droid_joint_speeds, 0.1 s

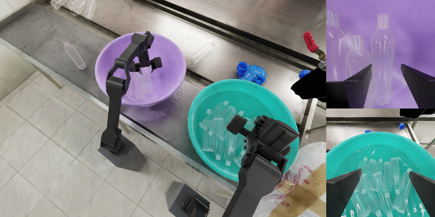R joints -1 70 74 -43 -1 -1, 358 -232 290, 77 0 -64, 0 -100 0, 86. L joints 18 134 120 -75 2 -28, 440 365 70, 3 -2 -100, 71 -70 4, 53. Camera 21 -53 840, 34 23 -91, 59 -81 1

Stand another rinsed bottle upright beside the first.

[0.00, 0.00, 0.00, 0.00, 0.00, 0.00, 0.00, 0.00, 0.05, -0.02, 0.07, 0.00, 0.00, 0.37]
